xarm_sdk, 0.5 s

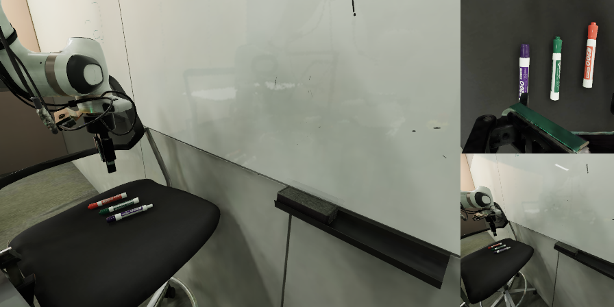R 500 312 2, 1 0 -100, 34 94 1, 89. Camera 168 -373 310, 75 54 -37, 58 -81 -1
arm.set_servo_cartesian([499.8, 312.0, 2.2, 179.6, 0.3, 160.0])
arm.set_gripper_position(842)

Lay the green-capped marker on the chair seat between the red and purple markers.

arm.set_servo_cartesian([496.3, 312.3, 2.9, 180.1, 0.0, 159.1])
arm.set_gripper_position(850)
